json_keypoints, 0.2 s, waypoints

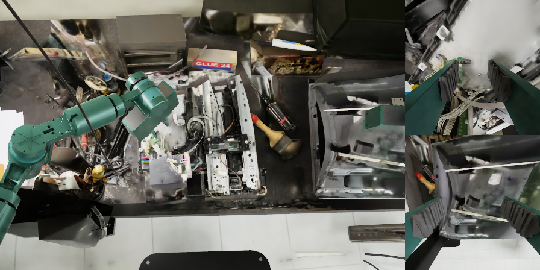R 441 -453 257, 26 1 -97, -5 -100 -3, 80. L 506 124 110, 1 -8 -100, 71 -70 6, 40. Camera 33 14 1331, 34 -1 -94, -3 -100 0
{"right": {"points": [410.2, -454.3, 373.2, 444.0, -402.8, 258.7, 438.5, -502.6, 255.9]}, "left": {"points": [505.2, 132.9, 229.8, 527.6, 102.4, 112.1, 485.2, 144.7, 108.3]}}

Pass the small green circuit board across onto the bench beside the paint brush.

{"right": {"points": [409.1, -452.1, 372.0, 442.7, -400.6, 257.5, 437.3, -500.4, 254.7]}, "left": {"points": [503.2, 138.6, 226.5, 522.4, 108.3, 108.1, 480.1, 150.4, 105.6]}}
